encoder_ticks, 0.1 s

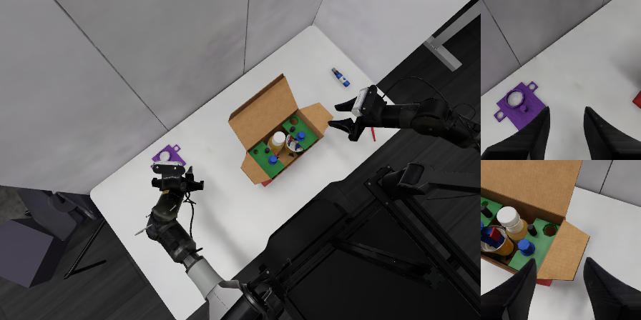R joints 19 66 -59 8 42 -12, 311 -187 293, 63 34 -70, 44 -90 -3, 48. L joints 6 106 -86 -41 51 69, 475 260 213, 49 -45 -74, -67 -74 0, 34. Camera 280 197 948, 15 -13 -98, -62 -78 1
2267,2805,1379,2141,2531,1914,48,2114,3249,1065,1586,2633,2833,34

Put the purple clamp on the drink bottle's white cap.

2176,2738,1444,2223,2537,1802,47,2125,3314,1007,1611,2638,2824,34
